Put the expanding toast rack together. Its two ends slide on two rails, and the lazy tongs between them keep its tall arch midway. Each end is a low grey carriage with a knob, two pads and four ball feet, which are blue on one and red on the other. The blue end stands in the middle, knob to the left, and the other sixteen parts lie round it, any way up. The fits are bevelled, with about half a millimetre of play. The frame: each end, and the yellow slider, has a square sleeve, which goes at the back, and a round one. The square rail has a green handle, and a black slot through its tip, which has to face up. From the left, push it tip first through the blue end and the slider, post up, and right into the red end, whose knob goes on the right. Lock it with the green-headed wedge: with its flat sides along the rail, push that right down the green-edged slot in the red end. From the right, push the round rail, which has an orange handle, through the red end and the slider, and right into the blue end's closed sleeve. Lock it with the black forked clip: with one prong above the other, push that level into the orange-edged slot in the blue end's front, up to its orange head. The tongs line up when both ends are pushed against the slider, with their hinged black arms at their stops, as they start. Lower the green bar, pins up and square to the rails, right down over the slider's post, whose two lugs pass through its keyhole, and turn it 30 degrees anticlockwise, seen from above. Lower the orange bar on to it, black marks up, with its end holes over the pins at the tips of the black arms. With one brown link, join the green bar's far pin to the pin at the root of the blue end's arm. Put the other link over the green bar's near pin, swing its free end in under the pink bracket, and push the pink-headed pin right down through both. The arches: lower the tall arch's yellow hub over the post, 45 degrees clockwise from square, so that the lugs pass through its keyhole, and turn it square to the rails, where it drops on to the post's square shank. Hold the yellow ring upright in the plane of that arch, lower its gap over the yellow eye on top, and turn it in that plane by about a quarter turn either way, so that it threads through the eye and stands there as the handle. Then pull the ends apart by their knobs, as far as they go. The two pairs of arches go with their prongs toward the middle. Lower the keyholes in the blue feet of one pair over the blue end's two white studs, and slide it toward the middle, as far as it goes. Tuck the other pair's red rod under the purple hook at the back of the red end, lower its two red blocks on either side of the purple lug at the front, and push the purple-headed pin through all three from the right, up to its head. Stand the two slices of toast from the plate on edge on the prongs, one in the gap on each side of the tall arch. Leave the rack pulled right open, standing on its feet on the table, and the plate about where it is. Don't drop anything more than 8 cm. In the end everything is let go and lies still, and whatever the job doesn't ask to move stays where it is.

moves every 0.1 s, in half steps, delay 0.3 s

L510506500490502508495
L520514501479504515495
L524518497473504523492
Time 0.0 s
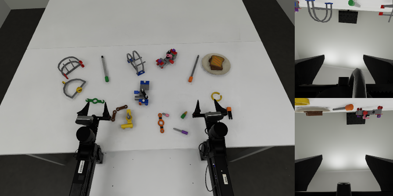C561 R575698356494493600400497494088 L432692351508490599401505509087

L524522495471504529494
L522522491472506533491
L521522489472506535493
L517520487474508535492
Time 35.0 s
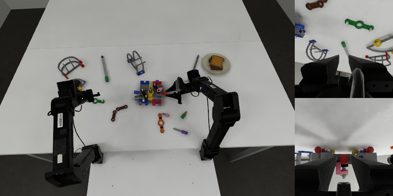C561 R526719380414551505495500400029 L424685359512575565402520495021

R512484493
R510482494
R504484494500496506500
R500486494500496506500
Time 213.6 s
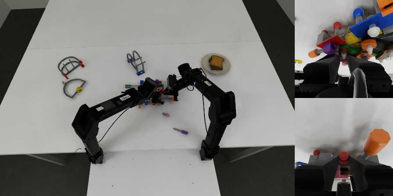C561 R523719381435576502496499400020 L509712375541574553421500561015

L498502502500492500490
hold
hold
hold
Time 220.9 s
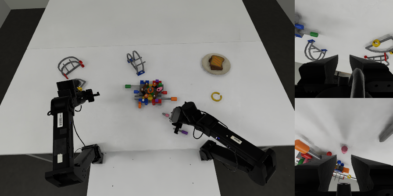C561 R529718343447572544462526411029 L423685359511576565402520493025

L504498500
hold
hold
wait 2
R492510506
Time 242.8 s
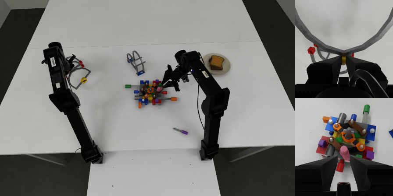C561 R518701382436576486479500598024 L380703414485592536444522420008

L568478539521514487493
L570476541523516487493
L572478542523516485493
L572480542523516485493
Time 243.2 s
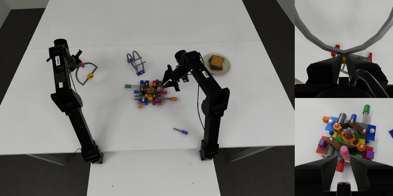C561 R518701382436576486479500598024 L391699419493589545440533427008

L572480540521518487493
L574478536521518487493
L577478532521518485493
L577474530521520485493
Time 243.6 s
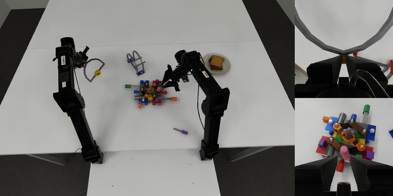C561 R518701382436576486479500598024 L404696426505583555436545438008

R495500512510496506500 L577474526521520485493
R489500519521494513500 L579474522521520485493
R485498527531492520500 L581472518521520483493
R484492533537490522500 L581470516521522483493
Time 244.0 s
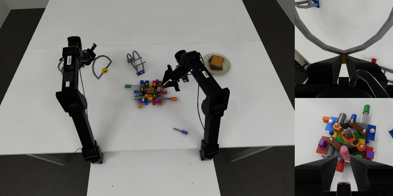C561 R517702383435575488479498598024 L419693430520575563434558451008

R484488533539490522500 L582468512521522483493
R485488529539490522500 L580468508521522485493
R487484527541488522500 L582468504519524485493
R487482527541488520500 L582468502519524485493
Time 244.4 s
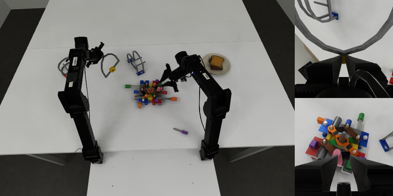C561 R514702386428569497475478594024 L432690432532567566435567464008

R489480523541488520500 L580468496519524483493
R491480520543488520500 L580468492519524483493
R491478516543490518500 L579466488519524483493
R491474514543490518500 L579464484519526485493
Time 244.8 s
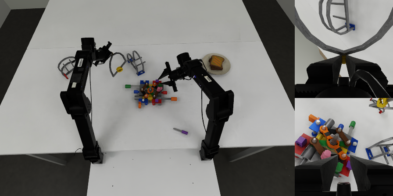C561 R512700389419559506473454584024 L446687431546558567437575479008

R493472512545488516500 L579464480517526485493
R496472508545488516500 L577466478517526485493
R498474504545488516496 L575468472517528485493
R498476500545488516500 L574468468517528485493
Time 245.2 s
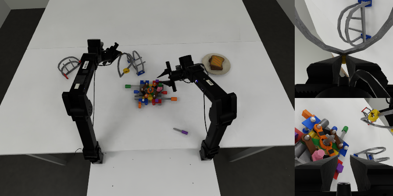C561 R511697390413546514474430567024 L462682427562547563442582495008

R500478496547488514500 L572466463517528485493
R500478494547488514500 L572466461517528485493
R500480492547488514500 L568468457515528485493
R503482488547488514500 L566468453515528485493
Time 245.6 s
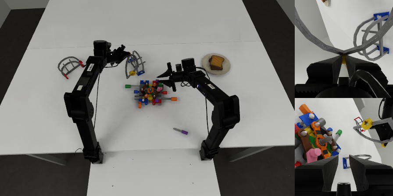C561 R511695389408536518477416549021 L473679422573539557448585508008

R505484482549488512500 L563468449515530485493
R505482478549488512500 L563468447517530485493
R505482474549490512500 L559470445515530487493
R507482470550490510500 L557472441515530487493
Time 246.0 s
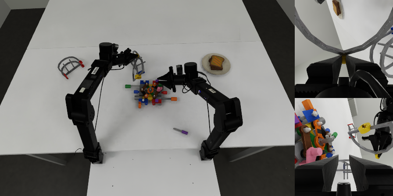C561 R512695385404522519482404521021 L487675413585528545459588523008

R510482466552490510500 L553474436515530487493
R510484462552490510500 L549474434515530487493
R510486458550490508500 L547474432515530487493
R512484455550490508500 L543476430515530487493
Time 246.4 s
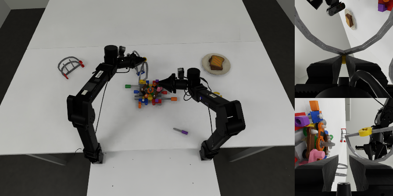C561 R513694378402511517488401495021 L497672402593519531470589535008

R512486451552490508500 L540478428515532489493
R512488449552490508500 L538480426515532489493
R510486468536494506500 L522484451510522492493
R499486474530496503500 L518486455508518492493
